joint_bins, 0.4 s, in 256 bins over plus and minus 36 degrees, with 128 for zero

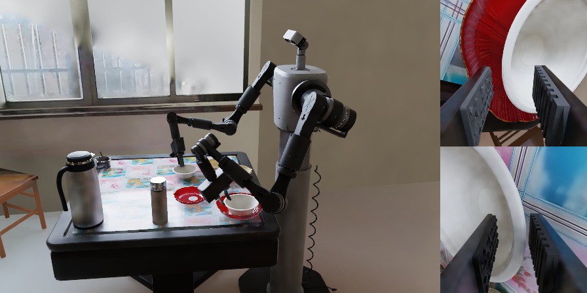R joints -57 87 96 -67 32 111 -15, 569 -217 45, -15 52 -84, 24 -81 -54, 22. L joints -115 -74 125 -107 -62 122 1, 387 307 93, -42 -23 -88, -76 -44 48, 29. Camera 567 1775 878, -10 -93 -34, -99 11 0

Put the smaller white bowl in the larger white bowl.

137 127 124 144 128 128 115 62 128 128 128 128 128 128 128 92
